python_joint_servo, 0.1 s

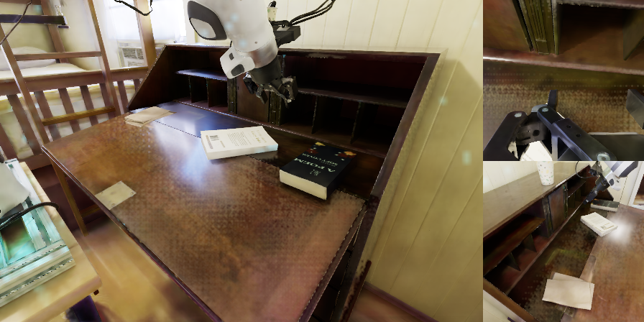R joints 7 27 -36 -115 85 148 80, 640 -275 117, 62 9 -78, 14 -99 0, 68. Camera 71 -657 292, 65 59 -48, 67 -74 -1
arm.servo_j([0.129, 0.471, -0.620, -2.005, 1.482, 2.575, 1.399])
arm.gripper.move(0.068)

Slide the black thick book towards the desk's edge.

arm.servo_j([0.045, 0.641, -0.667, -1.795, 1.312, 2.474, 1.612])
arm.gripper.move(0.063)
